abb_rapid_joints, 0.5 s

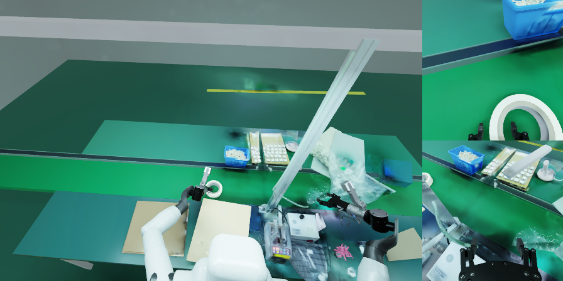R joints -2 69 25 -74 27 33 69, 459 -532 279, 68 40 -61, 50 -86 -1, 71. L joints -53 27 73 -65 -81 32 25, 619 130 22, 62 -18 -77, -26 -97 1, 52. Camera -56 70 1248, 68 4 -73, 7 -100 1
T_ROB_R: MoveAbsJ [-2.0,68.8,25.0,-74.2,27.2,33.2,69.1], vmax, fine, tool0;
T_ROB_R: g_MoveTo 70.6;
T_ROB_L: MoveAbsJ [-53.1,27.3,72.6,-64.8,-80.8,32.2,24.8], vmax, fine, tool0;
T_ROB_L: g_MoveTo 52.1;

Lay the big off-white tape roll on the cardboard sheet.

T_ROB_L: MoveAbsJ [-53.2,27.4,72.9,-64.8,-80.4,32.1,24.3], vmax, fine, tool0;
T_ROB_L: g_MoveTo 0.0;
